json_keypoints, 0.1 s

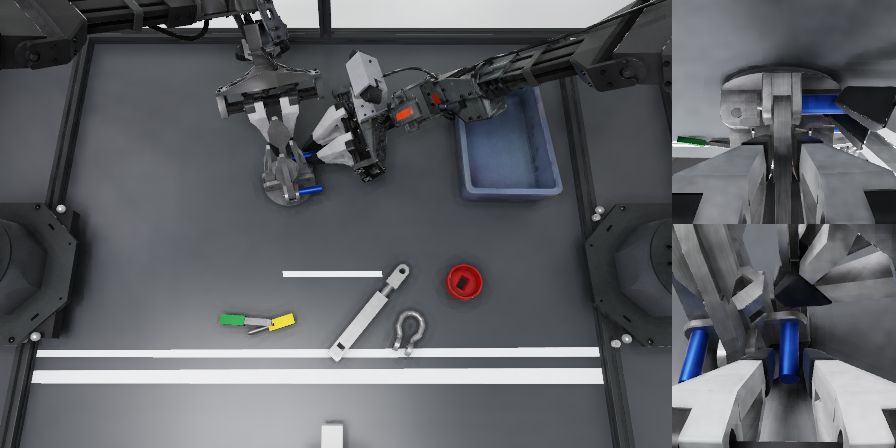R 192 34 26, -26 89 -38, 96 22 -15, 15. L 189 75 48, -73 -16 -67, 21 -98 0, 10. Camera -130 -14 704, 29 1 -96, 0 -100 -1
{"right": {"points": [222.6, -73.1, 71.5, 174.5, 29.7, 28.7, 208.8, 37.4, 23.5]}, "left": {"points": [276.5, 94.3, 128.4, 192.6, 60.6, 48.1, 186.3, 89.9, 48.0]}}

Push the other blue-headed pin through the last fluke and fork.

{"right": {"points": [224.4, -77.1, 77.5, 176.9, 25.8, 34.4, 209.9, 33.3, 29.4]}, "left": {"points": [276.5, 94.3, 128.4, 191.6, 65.5, 48.1, 187.3, 85.0, 48.0]}}
